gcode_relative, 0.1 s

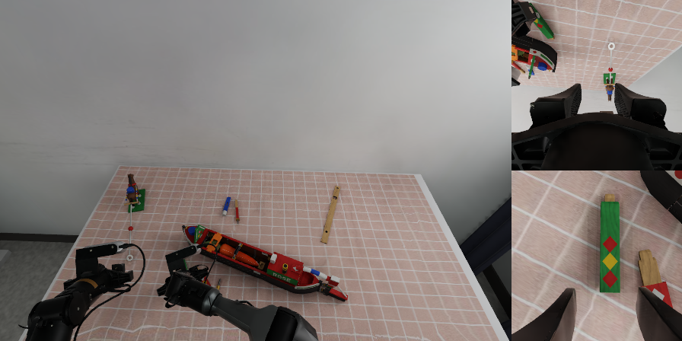R 304 199 54, 45 22 -86, 45 -89 1, 43. L 254 342 218, 68 12 -73, -18 98 0, 42. Camera -43 -37 890, 70 2 -71, 3 -100 0

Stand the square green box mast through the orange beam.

T1 G91 G1 X0.6 Y-0.4 Z-1.3 A0.0 B0.0 C0.0 S43.1
T2 G91 G1 X0.4 Y-0.5 Z1.0 A-0.3 B-0.3 C0.2 S42.9
